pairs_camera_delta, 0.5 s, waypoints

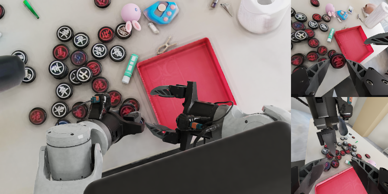R 19 28 952, -85 -16 50, 11 -99 -13, 67. L -44 39 980, 36 -26 90, 93 4 -36, 42. Camera 1075, 0 -16 -99

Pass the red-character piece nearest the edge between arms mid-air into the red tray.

R: position x=-11 y=+2 z=+5 rotation rx=+0.9 ry=+0.0 rz=-3.6 grip=-1 | L: position x=+4 y=-12 z=-5 rotation rx=+1.2 ry=+2.6 rz=-2.4 grip=-11
